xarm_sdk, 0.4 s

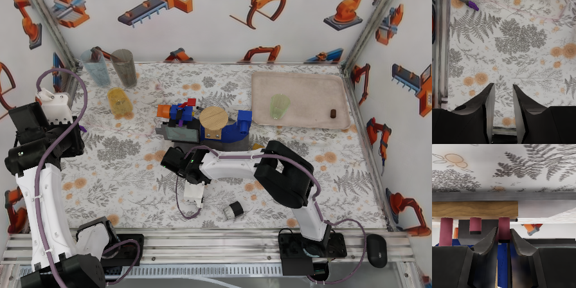R 290 38 52, 52 -3 -85, 9 100 1, 13. L 236 374 233, 71 6 -71, 9 -100 0, 22. Camera -172 7 954, 49 -2 -87, -1 -100 2
right.set_servo_cartesian([289.9, 37.5, 51.6, 179.2, 31.5, 174.6])
right.set_gripper_position(118)
left.set_servo_cartesian([236.4, 374.4, 232.5, 179.8, -45.1, 5.5])
left.set_gripper_position(194)

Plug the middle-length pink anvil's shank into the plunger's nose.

right.set_servo_cartesian([273.7, 34.6, 94.6, 170.2, 25.1, 161.9])
right.set_gripper_position(0)
left.set_servo_cartesian([236.5, 374.4, 232.7, 179.8, -45.2, 5.5])
left.set_gripper_position(188)
